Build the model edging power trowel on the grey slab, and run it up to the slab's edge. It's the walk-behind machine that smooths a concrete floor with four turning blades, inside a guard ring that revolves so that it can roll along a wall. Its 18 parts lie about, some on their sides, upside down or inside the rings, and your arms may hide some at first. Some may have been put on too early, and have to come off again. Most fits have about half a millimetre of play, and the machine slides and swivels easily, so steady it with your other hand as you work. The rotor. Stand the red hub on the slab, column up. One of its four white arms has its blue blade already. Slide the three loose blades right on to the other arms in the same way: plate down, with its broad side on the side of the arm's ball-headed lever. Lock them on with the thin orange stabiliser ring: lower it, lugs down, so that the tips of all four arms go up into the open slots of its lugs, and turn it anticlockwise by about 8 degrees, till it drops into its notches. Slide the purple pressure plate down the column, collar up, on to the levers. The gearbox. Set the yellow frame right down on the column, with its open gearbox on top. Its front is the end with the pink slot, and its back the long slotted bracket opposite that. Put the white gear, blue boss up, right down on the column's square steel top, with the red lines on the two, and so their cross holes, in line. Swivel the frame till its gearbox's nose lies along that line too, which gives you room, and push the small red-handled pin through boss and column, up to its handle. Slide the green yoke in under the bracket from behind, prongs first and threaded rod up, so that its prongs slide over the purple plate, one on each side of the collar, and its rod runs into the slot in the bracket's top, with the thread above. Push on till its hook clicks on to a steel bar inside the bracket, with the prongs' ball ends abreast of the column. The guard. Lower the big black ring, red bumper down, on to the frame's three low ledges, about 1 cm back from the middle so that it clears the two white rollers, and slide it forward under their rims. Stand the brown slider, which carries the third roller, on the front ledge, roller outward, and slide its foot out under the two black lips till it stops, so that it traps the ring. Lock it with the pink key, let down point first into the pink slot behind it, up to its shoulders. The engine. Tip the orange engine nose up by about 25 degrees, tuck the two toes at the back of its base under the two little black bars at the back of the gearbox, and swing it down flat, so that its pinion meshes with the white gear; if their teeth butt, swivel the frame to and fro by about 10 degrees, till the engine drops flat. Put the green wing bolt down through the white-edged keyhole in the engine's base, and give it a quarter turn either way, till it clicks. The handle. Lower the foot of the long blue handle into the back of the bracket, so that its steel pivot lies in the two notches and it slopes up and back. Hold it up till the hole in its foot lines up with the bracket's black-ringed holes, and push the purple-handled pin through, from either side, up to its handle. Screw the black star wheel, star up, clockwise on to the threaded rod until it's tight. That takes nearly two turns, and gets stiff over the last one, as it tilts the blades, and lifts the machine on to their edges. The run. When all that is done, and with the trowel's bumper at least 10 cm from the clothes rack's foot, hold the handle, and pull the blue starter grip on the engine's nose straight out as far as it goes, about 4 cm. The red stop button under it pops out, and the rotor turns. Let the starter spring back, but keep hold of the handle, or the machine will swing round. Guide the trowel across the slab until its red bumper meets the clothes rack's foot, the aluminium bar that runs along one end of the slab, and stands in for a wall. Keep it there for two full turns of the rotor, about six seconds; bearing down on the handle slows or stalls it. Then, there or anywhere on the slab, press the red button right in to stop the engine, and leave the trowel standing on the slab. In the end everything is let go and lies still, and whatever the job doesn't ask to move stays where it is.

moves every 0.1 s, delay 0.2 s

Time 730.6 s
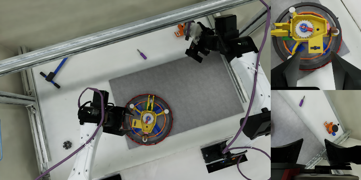C579 R563693340447575539539481590084 L494706254545589493482502402063

R508500549504511519500
R506497547505510519500
R509499550505511519500
R511500550505511519500
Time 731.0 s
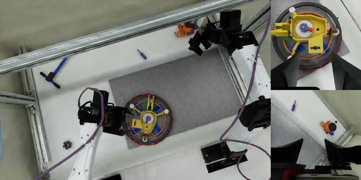C579 R567698350444571543553490584084 L494706254545589493482502402063

R510498549506511518500
R511501550506511518500
R510502547505510517500
R509500546506509516500
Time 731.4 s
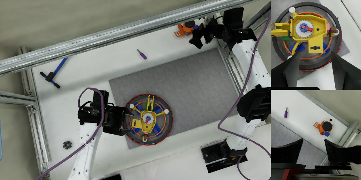C579 R572705360442565549565501576084 L494706254545589493482502402063

R506493536507506513500
R505493530508504511500
R504490527509503510500
R503490528510502509500
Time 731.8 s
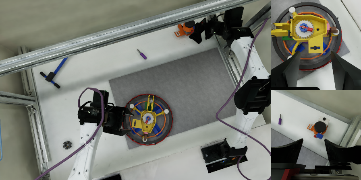C579 R575712368441562553573511568084 L494706254545589493482502402063

R504491525509502507500
R504492521509501506500
R503491518510500505500
R502491517510499504500
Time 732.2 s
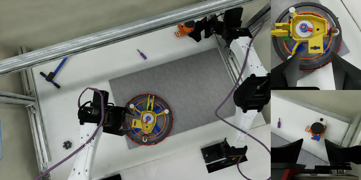C579 R576715371441559555575515565084 L494706254545589493482502402063

R503494515509498504500
R503499512508498503500
R503503511507498503500
R503503510507498503500
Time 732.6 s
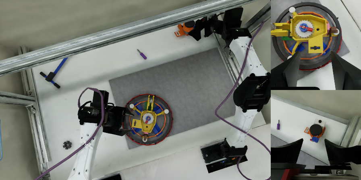C579 R576714373441557557575514564084 L494706254545589493482502402063

R503501509506498503500
R503500509506498503500
R503497509506498503500
R503497509506498503500
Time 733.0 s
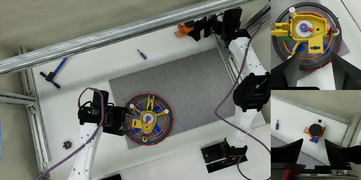C579 R576716374440556557575514564084 L494706254545589493482502402063

R503497509506498503500
R503497508506499502500
R502497507505499501500
R500497505504499501500
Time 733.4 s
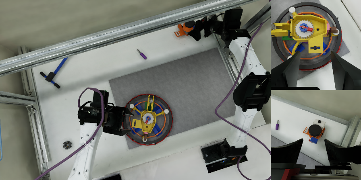C579 R576716375439554558575514565084 L494706254545589493482502402063

R498495503503499500500
R498496502
hold
hold
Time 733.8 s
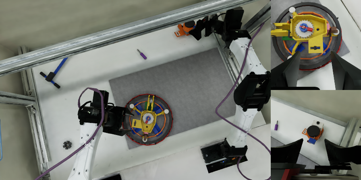C579 R577716376438552559574513566084 L494706254545589493482502402063

hold
R497502501
R494504503499500500500
R489509506498499500500
R487512509
R486511509498498500500
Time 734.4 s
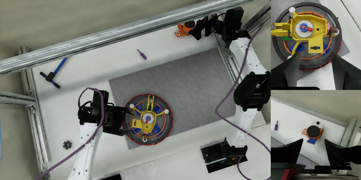C579 R577716376438552559574513566084 L494706254545589493482502402063

R484508505497498500500
R485503504
R487501503
R488501502
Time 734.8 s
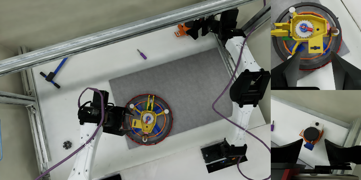C579 R574721379437552558573514567084 L494706254545589493482502402063

R490502502
R490503502
R491503503497500500500
R492501502
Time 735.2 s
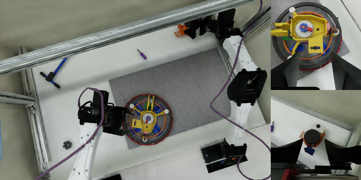C579 R572723380436552557572514568084 L494706254545589493482502402063

R494499501
R495499498
R495497498
R495497499
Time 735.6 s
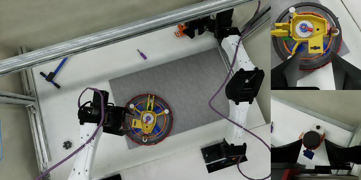C579 R571724382436553556572514568084 L494706254545589493482502402063

R495497499
R496498499
R497499499
hold
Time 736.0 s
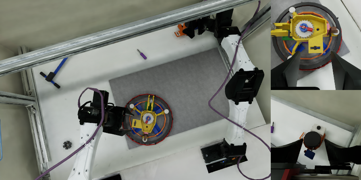C579 R570723381436553556572515568084 L494706254545589493482502402063

hold
R502500501
R502500501
hold
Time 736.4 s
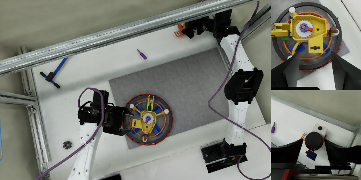C579 R569723381436554555572516568084 L494706254545589493482502402063

hold
hold
R501499501501500500460
R501499501501500500460
R500499500501500500460
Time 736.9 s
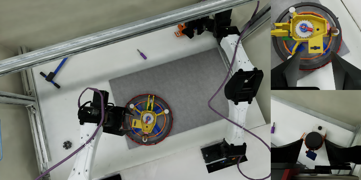C579 R569723381437554555572516567078 L494706254545589493482502402063

R500500499500500500460
R499501499500500500460
R500501499500500500460
hold
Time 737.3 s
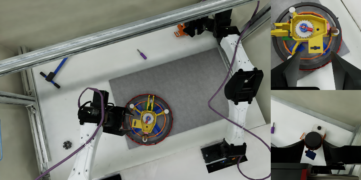C579 R569723381437554556572515567063 L494706254545589493482502402063

hold
hold
hold
hold
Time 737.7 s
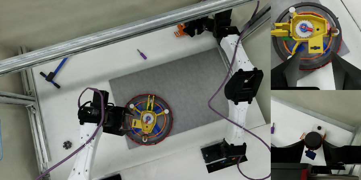C579 R569723381437553556572515567063 L494706254545589493482502402063

R500501498
R500501498
R500501498
R501501498
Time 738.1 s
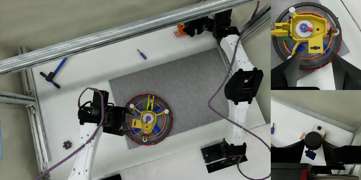C579 R569723382436553556572515567063 L494706254545589493482502402063

R501501498
R501501498
R500501498
R500501498
R500501498
R501501498
R501501498
R501501498
R501501498
R500501498
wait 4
R500496500
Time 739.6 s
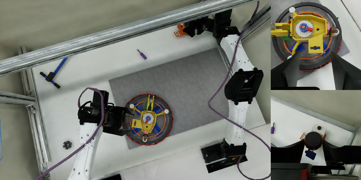C579 R569723381436553556572515567063 L494706254545589493482502402063

R500492500
R500485500
R500478500
R497469496
R494462492502501501490
R488448481504503502490
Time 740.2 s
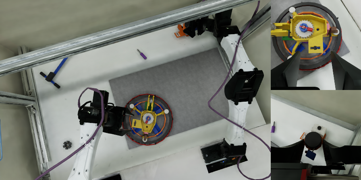C579 R570723380437556554572516567063 L494706254545589493482502402063

R481435471505504503490
R473422463508505503490
R475425483513503504490
R475422484515504505490
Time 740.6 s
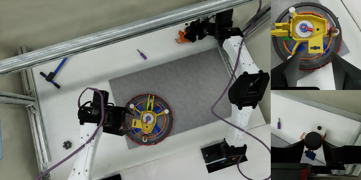C579 R569720369440563550575521563063 L494706254545589493482502402063

R476425483515506505490
R476431470512508505490
R476430471513508505490
R473428477515506506490
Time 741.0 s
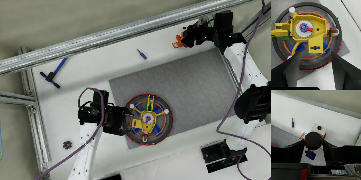C579 R562707356443564551577521561063 L494706254545589493482502402063

R475433482515506507490
R483447494514506507490
R484455492512506506490
R482455489512506506490
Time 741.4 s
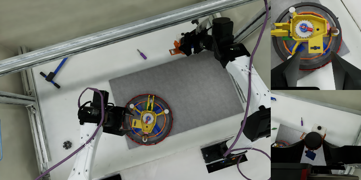C579 R556695342445564554579519558063 L494706254545589493482502402063

R478452482511506506490
R479451487512505507490
R479449486513505508490
R481454484512506507490
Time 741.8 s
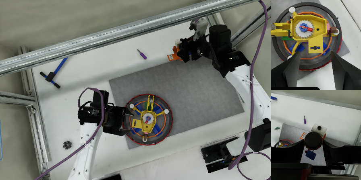C579 R552691333449565556582518555063 L494706254545589493482502402063

R479459478510507507490
R481460486510506507490
R479460484510506508490
R480461483510507508490
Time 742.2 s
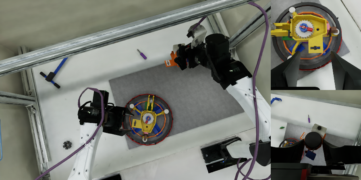C579 R548685323451564558584516553063 L494706254545589493482502402063

R479464477509508508490
R481465484509507508490
R479465483509507509490
R480468483509508509490
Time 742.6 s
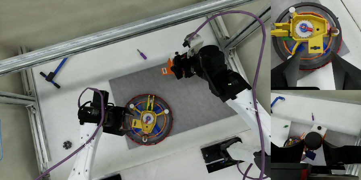C579 R543682313453565560585515550063 L494706254545589493482502402063

R478471476509509508490
R480472482509508509490
R479471482509508510490
R480473483508510510490
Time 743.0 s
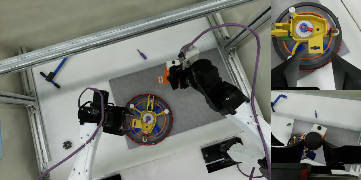C579 R538680302455565561587514548063 L494706254545589493482502402063

R478476478508511510490
R478476483508509510490
R479478483507509511490
R480479484507511511490
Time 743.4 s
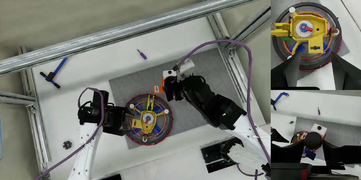C579 R534680291458565563588512546063 L494706254545589493482502402063

R478482478507512511490
R478481482507510511490
R478483482506510512490
R479485483506512512490
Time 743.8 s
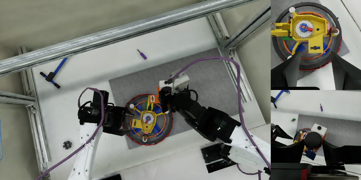C579 R529681281461565565590511543063 L494706254545589493482501402063

R477488477506512512490
R477488482506510512490
R477492482505511512490
R477497483504512511490
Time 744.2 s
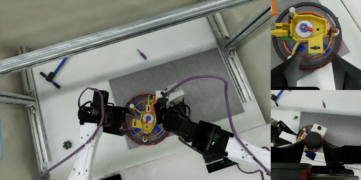C579 R525682270463564567591511540063 L494706254545589493482501402063

R475502478504513510490
R475502482503510510490
R475504483503511510490
R475504484504512511490
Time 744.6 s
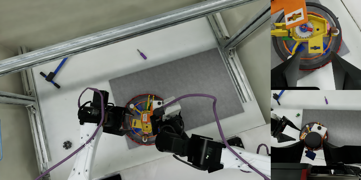C579 R522685260465563569592511537063 L494706254545589493482501402063

R473505480504512511490
R474502485504509511490
R475499489504509512490
R476495495504509513490
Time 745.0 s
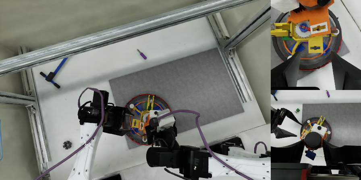C579 R519691252469564570594510533063 L494706254545589493482501402063

R477493498505509512490
R478494502504507511490
R480493510504506511490
R482490516504506512490
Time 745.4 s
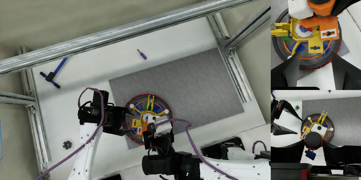C579 R517695248471564571595510529063 L494706254545589493482501402063

R482490517505505512490
R483492519505505511490
R484492519505504511490
R483490516505504511490
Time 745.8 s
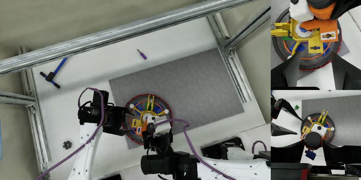C579 R517697248472564572595511528063 L494706254545589493482501402063

R483490516504503511490
R485490515504503510490
R485490514504503510490
R485488511503503510490
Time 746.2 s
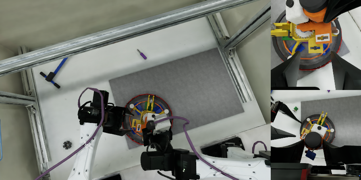C579 R517698251472563573596511527063 L494706254545589493482501402063

R484487509503502510490
R485487508503502510490
R485487508503502510490
R484487508503502510490
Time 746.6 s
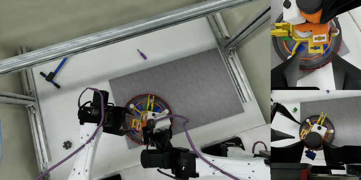C579 R517699252473562573596511526063 L494706254545589493482501402063

R485487507503502510490
R486488506503502509490
R487488504502502508490
R489490502502501507490
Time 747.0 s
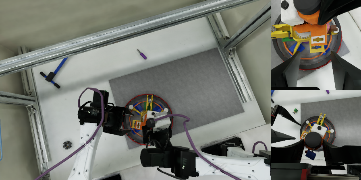C579 R516698253472561574596513526063 L494706254545589493482501402063

R494493501501501504490
R497495501
R499496501
R500497500
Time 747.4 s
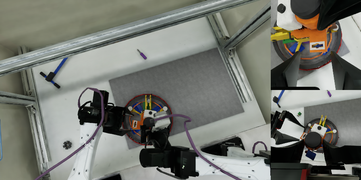C579 R513696254469558575595518525063 L494706254545589493482501402063

R500498500
R500498500
hold
hold
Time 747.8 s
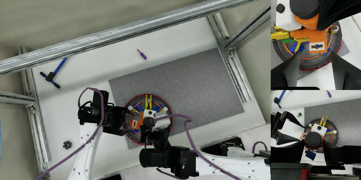C579 R513696254469558575595519525063 L494706254545589493482501402063

R501501499
R502502499
R502502499
R502502499
R501502499
R501502499
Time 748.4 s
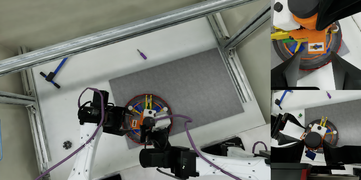C579 R513695254469557576595519525063 L494706254545589493482501402063

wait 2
R500501498499498499490
R500501498499496499490
R501500497499493499490
R501499496498490499490
R501499496498489499490
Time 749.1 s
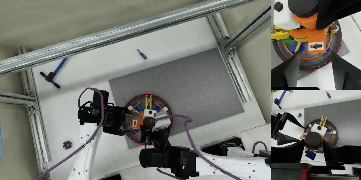C579 R513695254469558576595518525063 L494706254545589493482501402063

R501501496498490499490
R500504496498492499490
R499507496499494498490
R499507497499496499490
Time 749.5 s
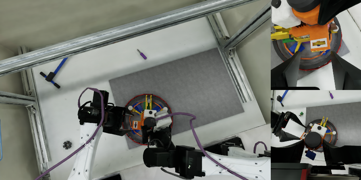C579 R514693254464559573593518532063 L494706254545589493482501402063

R499506498499497499490
R499506498499497500490
R499505499
R499503500
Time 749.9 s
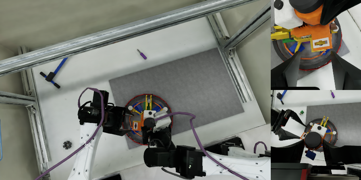C579 R514694253463559571592517534063 L494706254545589493482501402063

hold
R499497500
hold
hold
